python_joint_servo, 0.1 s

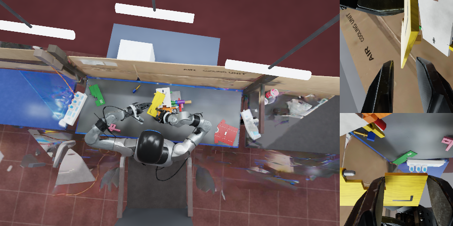R joints -74 -48 29 -33 -55 -73 35, 200 30 200, 21 71 -67, -96 27 -2, 40. L joints 36 104 48 -35 17 -25 -7, 247 74 231, 53 -76 -37, 17 52 -84, 20. Camera 55 -72 1270, 15 2 -99, 15 -99 0
right.servo_j([-1.294, -0.832, 0.499, -0.575, -0.958, -1.273, 0.610])
right.gripper.move(0.040)
left.servo_j([0.630, 1.818, 0.843, -0.607, 0.299, -0.441, -0.123])
left.gripper.move(0.020)

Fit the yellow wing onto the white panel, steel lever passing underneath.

right.gripper.move(0.000)
left.servo_j([0.647, 1.878, 0.821, -0.614, 0.305, -0.377, -0.083])
left.gripper.move(0.021)
